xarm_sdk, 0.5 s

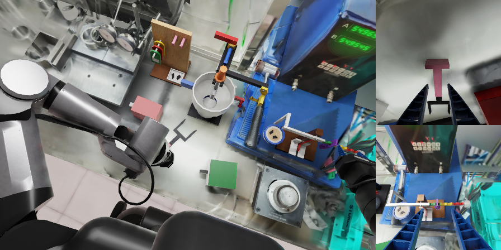R 388 -332 296, 70 0 -71, 0 -100 0, 49. L 276 124 35, 12 -6 -99, 43 90 0, 34. Camera 159 44 882, 26 3 -96, 33 -94 6
right.set_servo_cartesian([387.8, -332.5, 296.1, 179.8, -44.7, 0.3])
right.set_gripper_position(413)
left.set_servo_cartesian([276.5, 123.6, 34.6, -180.0, 7.8, 154.5])
left.set_gripper_position(284)

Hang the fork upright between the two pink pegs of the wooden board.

right.set_servo_cartesian([386.4, -333.0, 296.2, 179.8, -44.7, 0.4])
right.set_gripper_position(420)
left.set_servo_cartesian([276.9, 124.0, 16.6, -180.2, 8.2, 153.9])
left.set_gripper_position(0)
